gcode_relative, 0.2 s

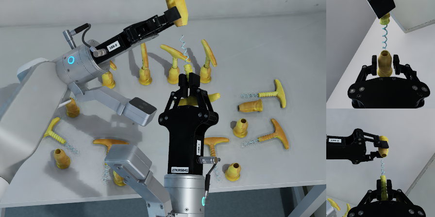R 507 -44 359, 94 -6 34, -27 -76 59, 10. L 585 -20 414, 12 -84 53, 68 -32 -66, 28. Camera 149 1 870, 52 -1 -85, -1 -100 1

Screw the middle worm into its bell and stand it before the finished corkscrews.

T1 G91 G1 X2.6 Y0.0 Z2.9 A0.0 B0.0 C0.0 S0.0
T2 G91 G1 X0.0 Y0.0 Z0.0 A0.0 B0.0 C0.0 S0.0
